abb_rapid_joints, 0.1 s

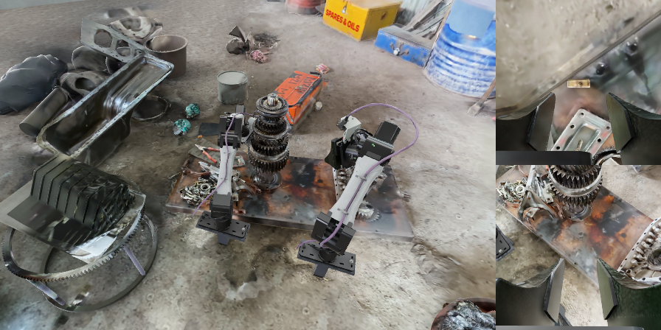R joints -18 55 84 -82 -55 -47, 182 -137 446, 58 68 -46, 76 -65 0, 41. L joints 12 149 119 -33 20 33, 563 294 61, 48 -24 -84, -43 -90 2, 66. Camera -552 -68 1095, 67 21 -72, 31 -95 1
T_ROB_R: MoveAbsJ [-17.6,54.8,83.5,-81.5,-55.2,-47.3], vmax, fine, tool0;
T_ROB_R: g_MoveTo 40.7;
T_ROB_L: MoveAbsJ [12.4,149.1,118.6,-33.2,19.8,32.9], vmax, fine, tool0;
T_ROB_L: g_MoveTo 65.7;

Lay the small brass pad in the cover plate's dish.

T_ROB_R: g_MoveTo 41.7;
T_ROB_L: MoveAbsJ [12.4,149.1,118.6,-32.9,20.5,33.0], vmax, fine, tool0;
T_ROB_L: g_MoveTo 66.4;
